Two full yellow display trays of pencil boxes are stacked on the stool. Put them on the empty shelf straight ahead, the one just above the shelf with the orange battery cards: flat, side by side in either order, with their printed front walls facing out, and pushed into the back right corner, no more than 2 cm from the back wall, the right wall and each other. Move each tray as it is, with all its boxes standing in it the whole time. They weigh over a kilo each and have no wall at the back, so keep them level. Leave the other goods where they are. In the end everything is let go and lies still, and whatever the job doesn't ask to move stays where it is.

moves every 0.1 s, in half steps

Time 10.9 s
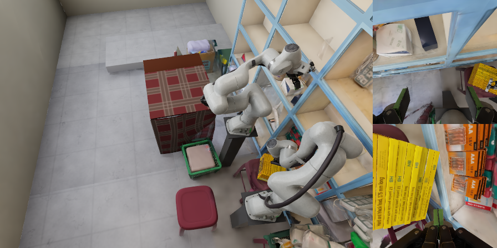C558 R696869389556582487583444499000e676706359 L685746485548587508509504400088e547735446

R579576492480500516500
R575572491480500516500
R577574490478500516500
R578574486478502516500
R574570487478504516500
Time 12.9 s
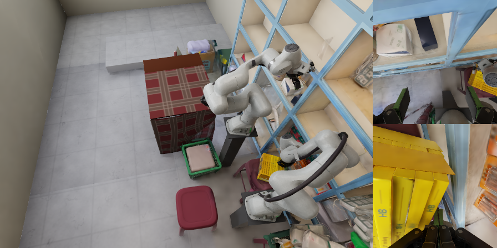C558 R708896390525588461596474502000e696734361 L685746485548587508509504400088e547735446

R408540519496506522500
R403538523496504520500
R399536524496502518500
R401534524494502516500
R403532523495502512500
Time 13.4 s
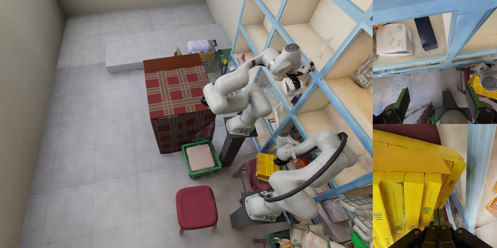C558 R699897394520590461598479501000e696735362 L685746485548587508509504400088e547735446

R447524511499502506500
R490514495506500499500
R519508486508500497500
R536490479518494486500
R545474474523492474500
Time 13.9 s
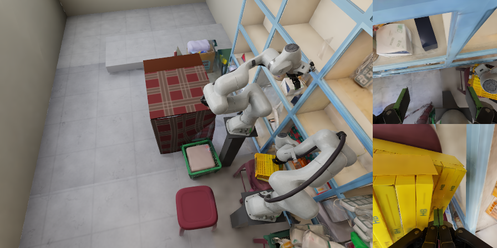C558 R700897397524591468597474501000e694734363 L685746485548587508509504400088e547735446

R523438472525490468500
R499404472523492466500
R462404482519490468500
R435416491515490467500
R428440495511490469500
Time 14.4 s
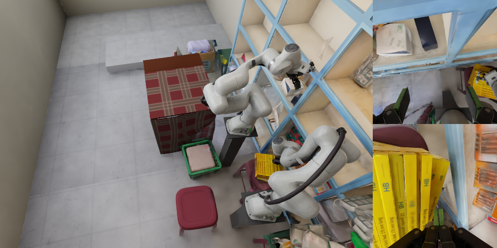C558 R696886395541590483591459499000e687722363 L685746485548587508509504400088e547735446

R422460498509490469500
R421474502509490469500
R421480504509490469500
R421480506509490469500
R421482508511490469500
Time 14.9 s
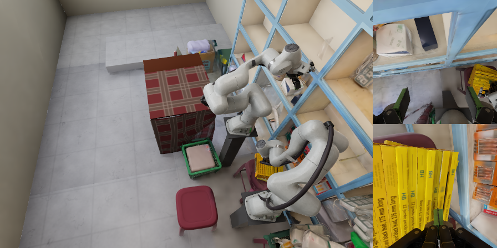C558 R678882397556583491583444499000e674719372 L685746485548587508509504400088e547735446

R421484510511490471500
R419494510509490467500
R417506508508492465500
R425514503503496468500
R423528502499500466500
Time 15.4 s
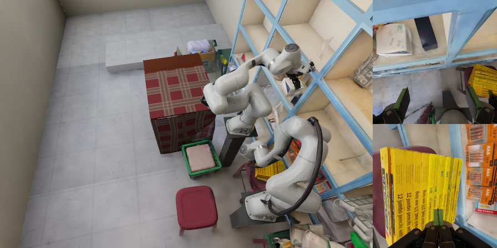C558 R664879399569572501572431499000e661722380 L685746485548587508509504400088e547735446

R429534505495504465500
R437538506495504465500
R456534500495504473500
R464532496494506477500
R473526491494508479500
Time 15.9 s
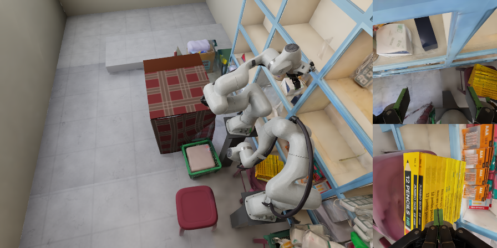C558 R651883401580560503560420500000e647734388 L685746485548587508509504400088e547735446

R479522494496508480500
R479518494496506480500
R479516492496506481500
R479514488496506483500
R481514488495506485500
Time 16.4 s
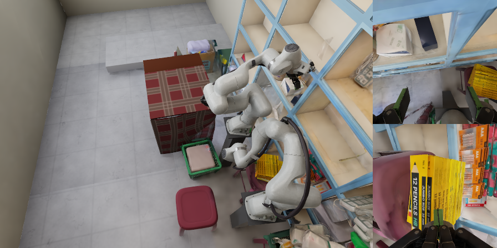C558 R647886403585553502553415499000e640742391 L685746485548587508509504400088e547735446

R483512486495506485500
R485512486495506485500
R489510485495506487500
R493508485495504489500
R498506484495504491500
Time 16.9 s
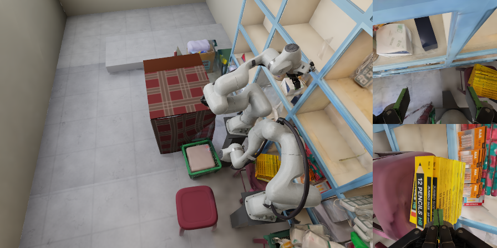C558 R644887403587550502550413499000e637745392 L685746485548587508509504400088e547735446

R502502482495506491500
R504502482495506491500
R504502482495506491500
R501504486495504493500
R499504492
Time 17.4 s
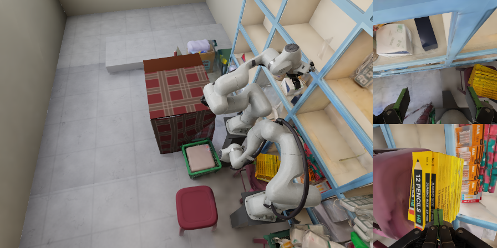C558 R644887401588547499547412499000e636747392 L685746485548587508509504400088e547735446

R498504496
hold
R502498502
R504496502
R504496502
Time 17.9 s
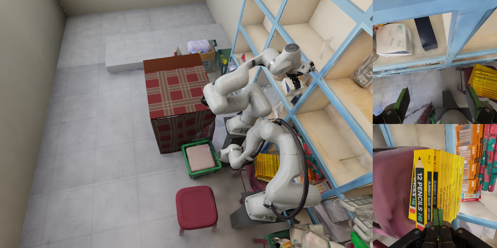C558 R644888401589546498546411499000e635749392 L685746485548587508509504400088e547735446

R504496502
R504496500
R504496500
R504496500
R502496500
R502496502
R500496502
hold
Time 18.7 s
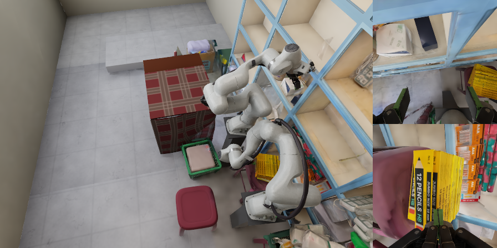C558 R644888401589546498546411500000e635748392 L685746485548587508509504400088e547735446

hold
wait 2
R500500496
R500500496
R498518500499502488540
R496536504499506474540
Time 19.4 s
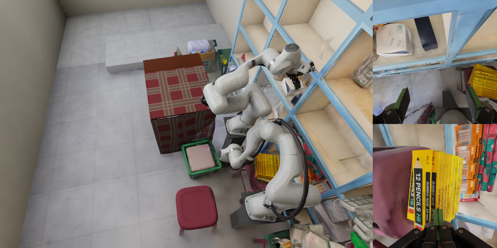C558 R645887401589546498546411500001e635748392 L685746485548587508509504400088e547735446

R497550510500510462540
R493568513499512452540
R501576506497514449540
R512574497495516449540
R529564491496516455540
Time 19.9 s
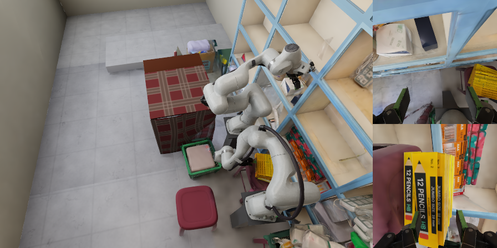C558 R645892403597524492524403499059e623766391 L685746485548587508509504400088e547735446

R541550490498516464529e453626465
R547536491499512474517e470584475
R545520496500508482505
R536510498499502488500
R522508496501502492500
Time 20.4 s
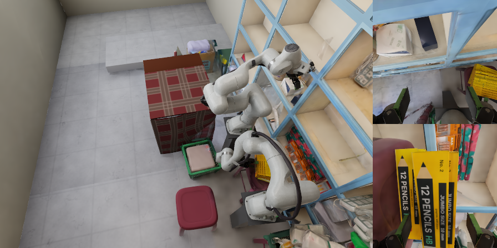C558 R653898402598510485510400499087e618779388 L685746485548587508509504400088e547735446

R519508494501502492500
R519510492501502494500e485518492
R521512490499502494500e483516490
R523512492501500494500
R522510498501498494500
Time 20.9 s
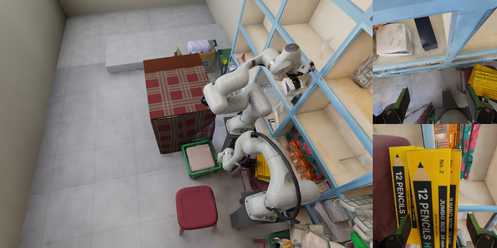C558 R657898400598508483508400499087e618780388 L685746485548587508509504400088e547735446

R516510498501498494500
R510510497
R506510497
R502510496
R502510496
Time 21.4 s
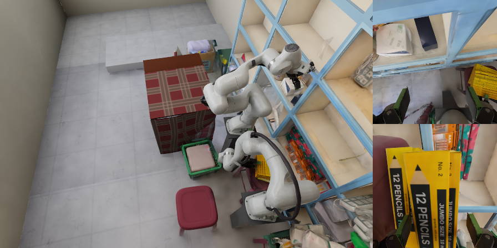C558 R658898400598507483507400499087e618780388 L685746485548587508509504400088e547735446

R502512498
R502512498
R500510498
R500506498
R500502500
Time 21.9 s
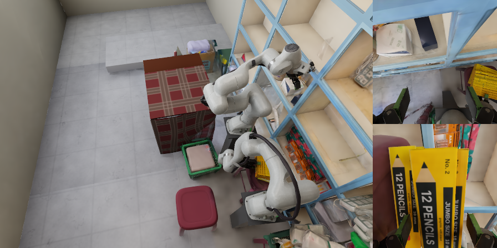C558 R658900400599506484506400499087e617782387 L685746485548587508509504400088e547735446

hold
R500496502
R500496500
R500496500
R500496498
R500496498
R500496498
R500496498
R500496498
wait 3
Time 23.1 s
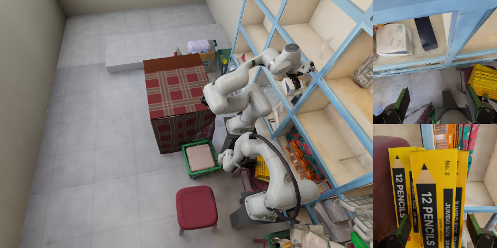C558 R658899400599506484505400499087e617782387 L685746485548587508509504400088e547735446

R500498500500500502460
R500498500500500502460
R500498500500500502460
R500498500500500502460
R500506500500500504460
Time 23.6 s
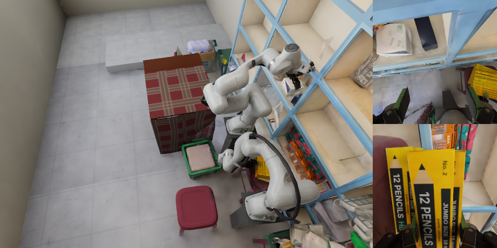C558 R659898400599504484504400499059e617782387 L685746485548587508509504400088e547735446

R500506500500498504460
R500506500500498504460
R500506500
R500506500
R500506500
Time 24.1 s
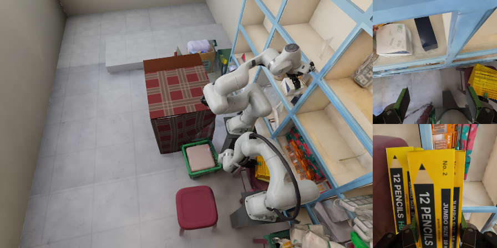C558 R659898400599505484505400499059e617782387 L685746485548587508509504400088e547735446

R500506500
R498488500500500496490
R496470500499500490490
R496444500499498486490
R494418499498496482490
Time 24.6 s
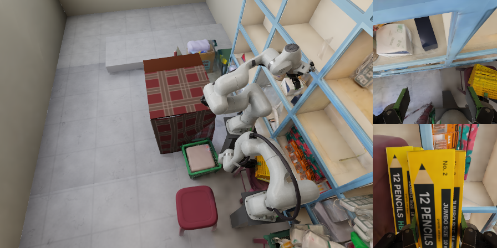C558 R659898400599505484505400500059e617780388 L685746485548587508509504400088e547735446

R494384497498492478490
R492354499498490476490e471404511
R496326498501488474490e473380511
R498342502503490474490
R504326500505488472490
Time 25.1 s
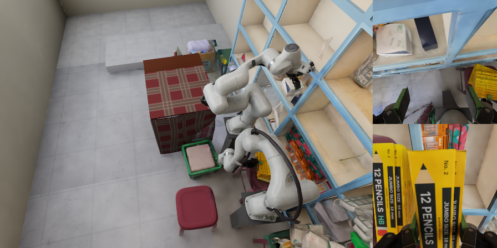C558 R657887399599505488505400503059e616769389 L685746485548587508509504400088e547735446

R508354503505492472490
R521338492505490472490
R532320483507488475490
R529338487507490475490
R538320484506490477490
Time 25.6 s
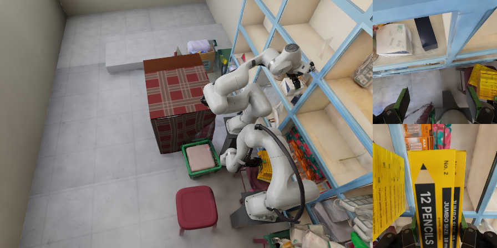C558 R660872395600502494502400504059e616754390 L685746485548587508509504400088e547735446

R531352495506492479490
R537338492508490479490
R539322490508488481490
R532344497508490481490
R534326497510488481490
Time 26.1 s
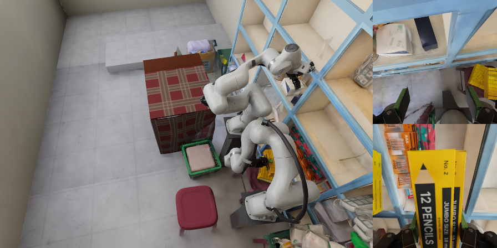C558 R665855389600501496501400504059e618738388 L685746485548587508509504400088e547735446

R525356511510488481490
R527340511510486481490
R529324509510486481490
R523346514510488483490
R527326513510486483490
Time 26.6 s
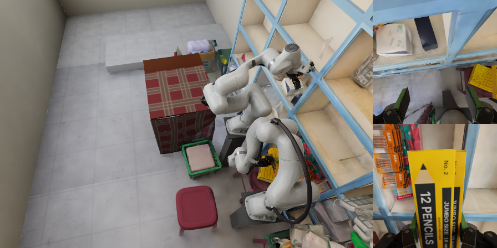C558 R669839385600501499501400504059e621722382 L685746485548587508509504400088e547735446

R520356520510488483490
R524338516508488483490
R527320515506486482490
R522342520506488482490
R524324516508488483490
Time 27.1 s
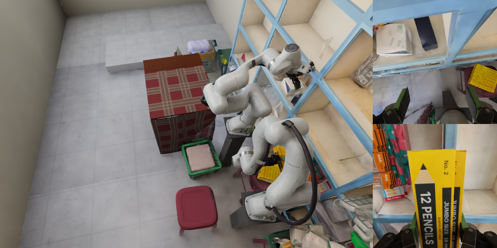C558 R672823382600501503501400503059e624706371 L685746485548587508509504400088e547735446

R518354524508490483490
R528344523508490483490
R536332520506490482490
R532352525506490482490
R546344525508492485490
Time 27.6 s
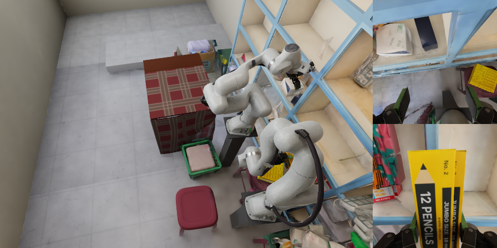C558 R678809379600502505501400504059e627692356 L685746485548587508509504400088e547735446

R558340524510492485490
R545360529510494485490
R531378531510494483490
R515398534510496481490
R504412543508494481490
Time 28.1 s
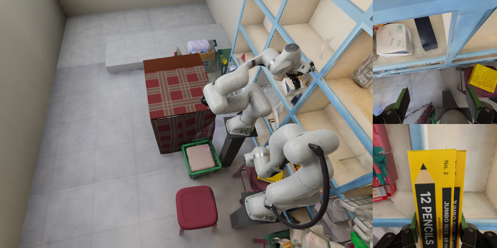C558 R684800376600503506503400503059e630683340 L685746485548587508509504400088e547735446

R499422546508494481490
R499424550508494481490
R498426544508496481490
R499432534506498482490
R500446518506500484490
